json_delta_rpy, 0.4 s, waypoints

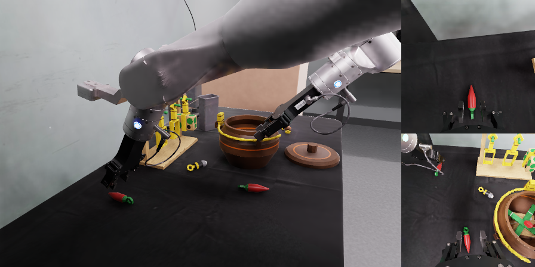R 410 131 145, 70 15 -69, 19 -98 -2, 33. L 664 303 60, 50 -3 -87, -5 -100 0, 30. Camera 275 695 364, 42 -83 -37, -90 -44 -2

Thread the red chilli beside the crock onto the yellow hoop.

{"right": {"position": {"x": -0.6, "y": 9.9, "z": -98.3}, "rotation": {"roll": -4.3, "pitch": 15.1, "yaw": 5.2}}, "left": {"position": {"x": 0.4, "y": -0.6, "z": -0.4}, "rotation": {"roll": 0.1, "pitch": 0.0, "yaw": 0.0}, "grip": 0.43}}
